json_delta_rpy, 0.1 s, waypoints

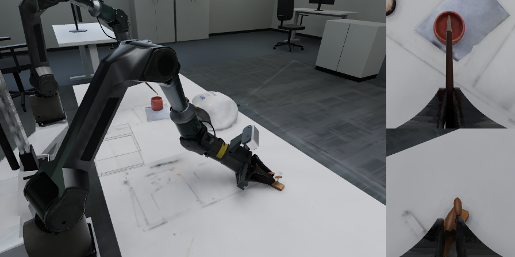R 469 -319 23, 66 -60 -45, -68 -74 -1, 10. L 338 325 142, 17 -25 -95, -82 -57 0, 6. Camera 58 -661 458, 42 76 -50, 88 -48 0

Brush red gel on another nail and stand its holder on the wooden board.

{"right": {"position": {"x": 1.9, "y": 2.9, "z": -0.1}, "rotation": {"roll": 0.3, "pitch": 0.3, "yaw": 0.9}, "grip": 0.04}, "left": {"position": {"x": -0.9, "y": -0.5, "z": 0.5}, "rotation": {"roll": 0.1, "pitch": 0.0, "yaw": 0.0}, "grip": 0.00}}
